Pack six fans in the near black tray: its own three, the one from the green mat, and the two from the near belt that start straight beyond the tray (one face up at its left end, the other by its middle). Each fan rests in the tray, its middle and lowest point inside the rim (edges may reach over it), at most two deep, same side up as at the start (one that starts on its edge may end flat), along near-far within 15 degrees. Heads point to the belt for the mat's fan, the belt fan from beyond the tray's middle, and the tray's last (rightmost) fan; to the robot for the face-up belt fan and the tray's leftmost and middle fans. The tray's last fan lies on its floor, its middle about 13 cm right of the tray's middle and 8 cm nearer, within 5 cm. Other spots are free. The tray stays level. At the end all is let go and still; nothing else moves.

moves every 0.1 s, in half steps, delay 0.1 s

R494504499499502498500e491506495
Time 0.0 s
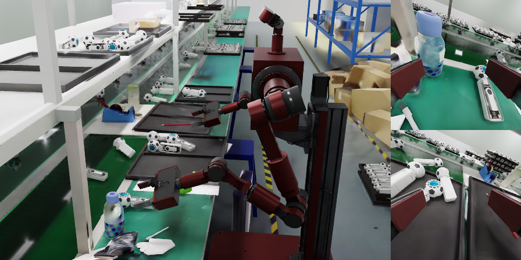C520 R494681789408535514502468595091e635681793 L449681581408536513503473596092e587692571

R480518498496506495500e469520484 L497498503
R459528494491514492500e434538466 L497498503
R437532486487520490500e397552449
R421524476486524489500e367552438
R410510465486526489500e342544429
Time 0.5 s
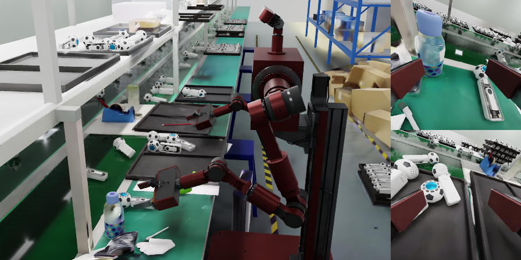C520 R481688787413543524514476596091e614689782 L449681581408536513503473596092e587692570

R404488452485528491500e329528425
R408462443485528494500e325510423
R418440440487528497500e330490427
R432428442490526500500e348476433
R450426448491522502500e375468444
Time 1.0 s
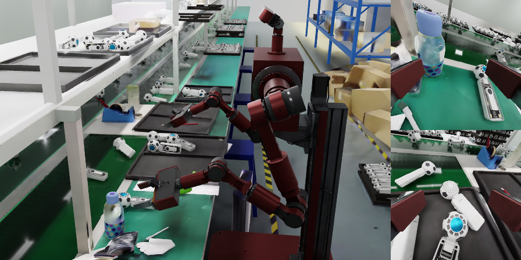C520 R460679775423551538536485592091e576692765 L449681581408536513503473596092e587692570

R470438460494516502500e408470459
R485462476496510501500e447480476
R495488491e481492492
hold
R504506502
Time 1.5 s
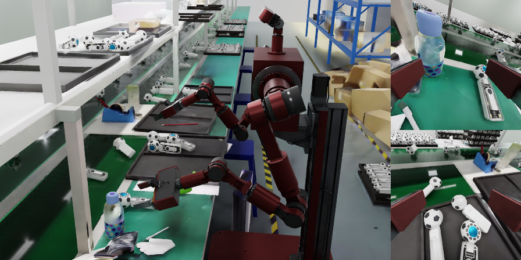C520 R453667767426551544546490588091e557687757 L449681581408536513503473596092e587692570

R504506502
R504506502
R504504502
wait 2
R496504498e498500501
R485508497499502498500e490496498
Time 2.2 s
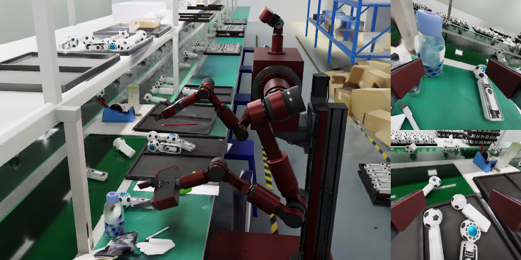C520 R453668767427551545546489588091e556686757 L449681581408536513503473596092e587692570

R471516493493506498500e478490492
R457524488490508498500e467484488
R445530483489510496500e457478486
R437534479488512494500e448472480
R433536475488514494500e443466477
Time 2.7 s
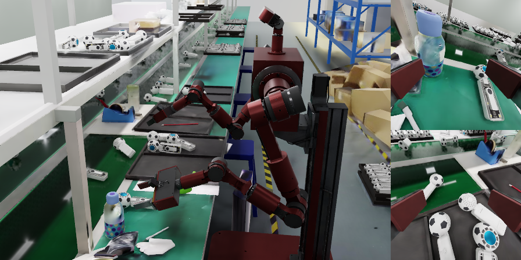C520 R443675765432558545552495585091e549683754 L449681581408536513503473596092e587692570

R432538470486516496500e441462475
R432538467488516494500e439456472
R435538465489516493500e438450471
R441536463489518493500e439446472
R447532463491518495500e442444473
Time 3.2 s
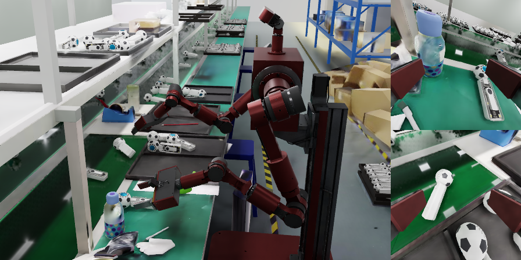C520 R425687756444567548566502575091e533670747 L449681581408536513503473596092e587692570

R454526465495516497500e446444472
R464524468497516497500e452444472
R472522471499516496500e456444471
R477516475499514496500e461446475
R484512477500512497500e468452477
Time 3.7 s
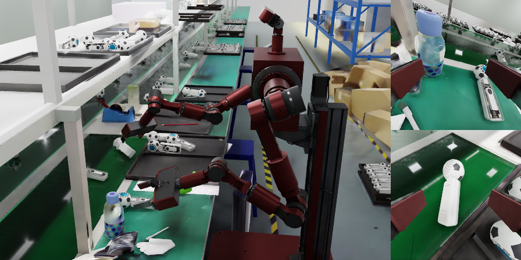C520 R416693749453570554576501564091e522658741 L449681581408536513503473596092e587692570

R489510483502510499500e476460480
R494506489502508499500e482468484
R497502493500506500500e487476490
R499502496e492486493
Re496492498
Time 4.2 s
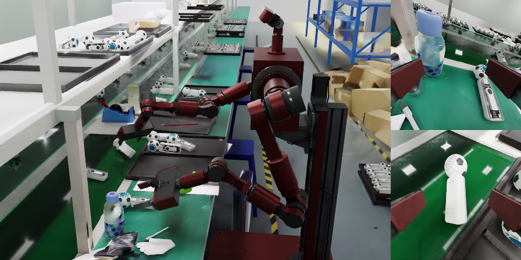C520 R414695746459570558581501558091e516649737 L449681581408536513503473596092e587692570

hold
hold
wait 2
R497510500502500499482
R496520501502500499482
R495522504500500500494
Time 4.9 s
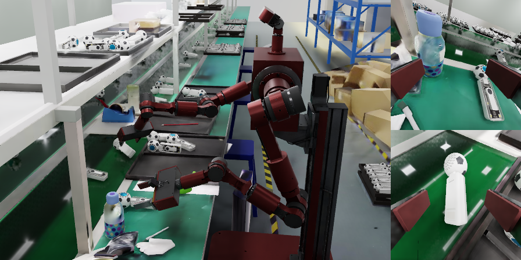C520 R414697746459570558582500558076e516648736 L449681581408536513503473596092e587692570

R495524504
R495524504
R497522503
R498524504
R497524505
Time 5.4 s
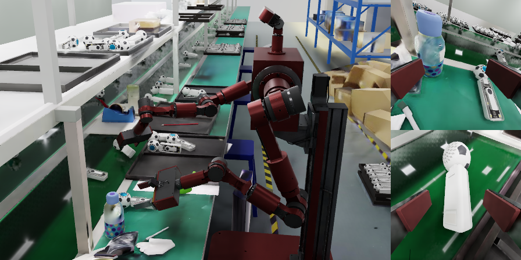C520 R413704747459570558581500558076e515647736 L449681581408536513503473596092e587692570

R497512503
R498512501e505502493
R498516504e505502493
R500516503
R498514501
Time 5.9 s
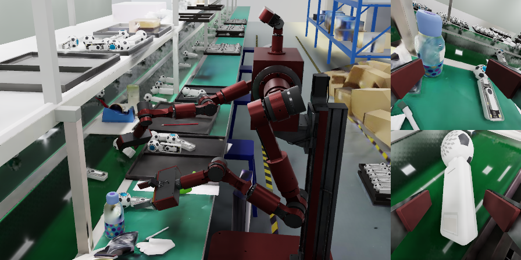C520 R412707748459570558582500558076e515646736 L449681581408536513503473596092e587692570

R497514503
R497512503
R498508501
R500504500500498500460
R500500500500498500460
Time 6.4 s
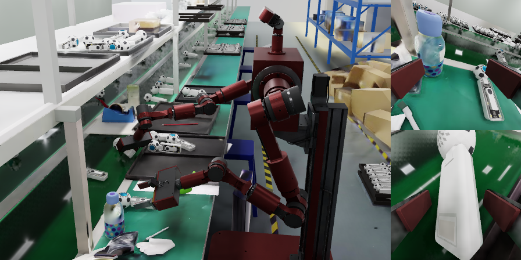C520 R412710748458570558581501558053e514645736 L449681581408536513503473596092e587692570

R498498501500500500460
R500500500500500500460
R500500500500500500460
R501502502500500500460
R500488500
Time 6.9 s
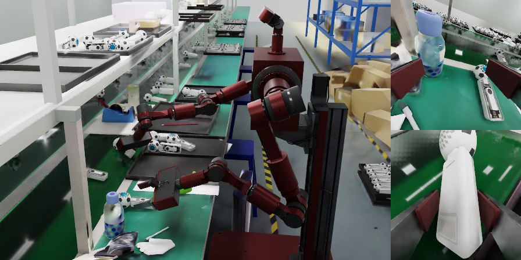C520 R412710748458570558581501559050e514646736 L449681581408536513503473596092e587692570

R500476500
R500472500
R500474500
R500486500
R500496500
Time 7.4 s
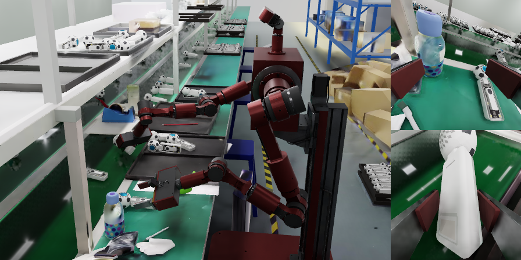C520 R412705747458570557581501559050e515647736 L449681581408536513503473596092e587692570

hold
hold
Re501502502
R500498500e505510503
R502494499500496503490e511520507
R503492497498492504490e520536512
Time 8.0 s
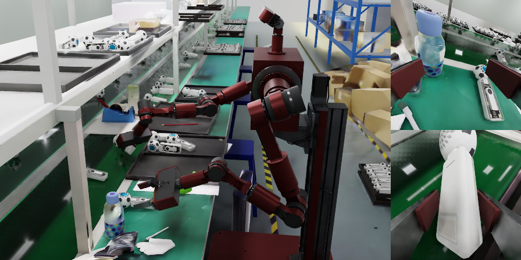C520 R411703747456570556580502560050e517650737 L449681581408536513503473596092e587692570

R508492494498492504490e521538516
R513492487498490504490e525542518
R519488479498484504490e532548520
R527488470498480501490e537552524
R535490461498478501490e542552523
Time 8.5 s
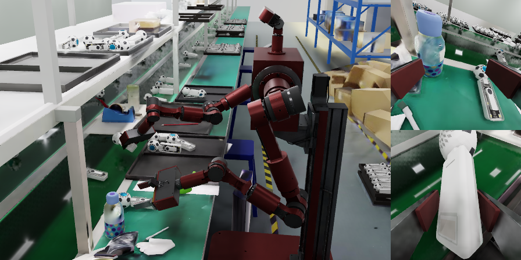C520 R415701744449569551573505568050e523660741 L449681581408536513503473596092e587692570

R545490451498474504490e547556523
R556492442500470503490e553556527
R567494433500468500490e554554526
R577494427498466501490e556550524
R585494424498464501490e560548526
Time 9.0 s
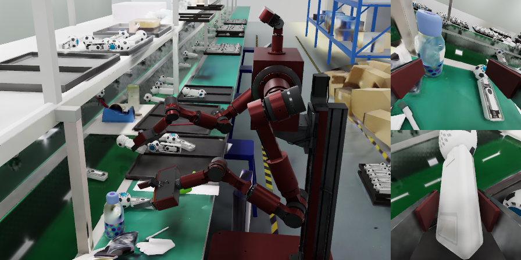C520 R429697729436568535553507585050e536673747 L449681581408536513503473596092e587692570

R592496423500464500490e557542523
R594498426502464499490e553536521
R592498433502466499490e549532519
R584498442500470500490e544526516
R572498452500476500490e536520512
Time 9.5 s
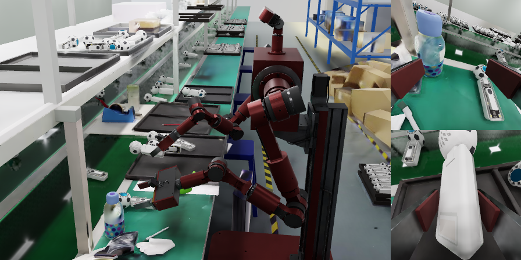C520 R452696710428568513524506597050e549683752 L449681581408536513503473596092e587692570

R556500465502482499490e525512508
R534500478500488497490e514508504
R514500489e504502502
R505502496
R503502497
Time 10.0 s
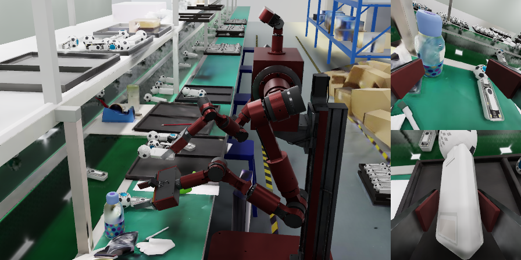C520 R462696704428570506513505599050e555686754 L449681581408536513503473596092e587692570

R503502497
R502502496
R502502496
hold
R502512499
R502522499
R500528500
R500528500
R500528500
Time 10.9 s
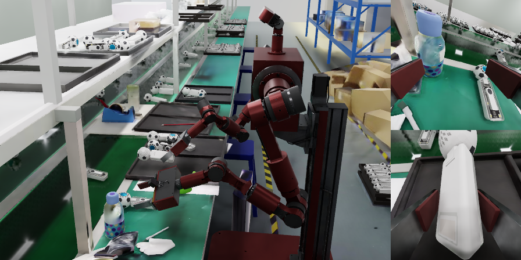C520 R462701704428569505512506599050e556687756 L449681581408536513503473596092e587692570

R500528500
R500524500
R500520500
R500510500500500500517
R502502499500500500517
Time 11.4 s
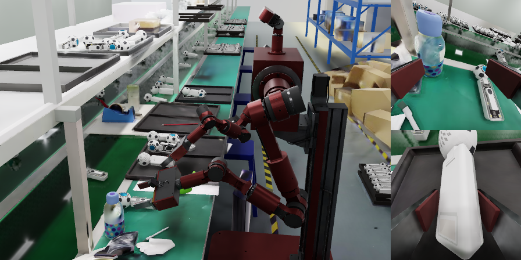C520 R462706704428569505512505599054e558688757 L449681581408536513503473596092e587692570

R502500499500500500511
hold
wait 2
R500488500
R500478500
R500472500
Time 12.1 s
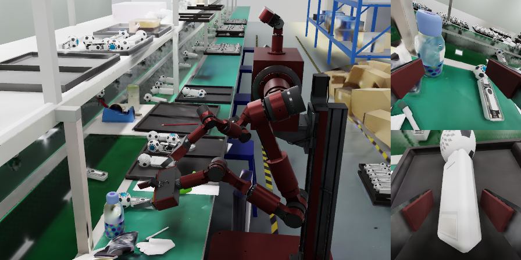C520 R462705704428569505512505599067e558688757 L449681581408536513503473596092e587692570

R500472500
R500472500
R500472500
R500470500
R500472500
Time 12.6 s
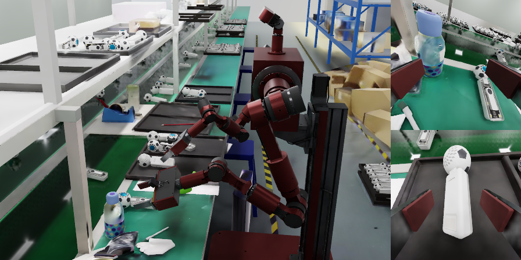C520 R462697704428569506513505599067e555687755 L449681581408536513503473596092e587692570

R499472498
R499472498
R500482500
R500494500
hold
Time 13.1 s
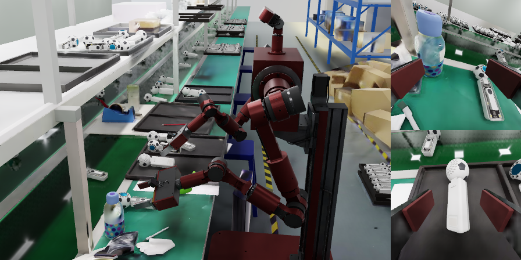C520 R462692704428569506513505599067e553685754 L449681581408536513503473596092e587692570

hold
R497500513502504499500e500500500
R491502549502512493500e494496499
R489502594502522483500e487492503
R493504632500530472500e478488505
R507506651497536464500e471484505
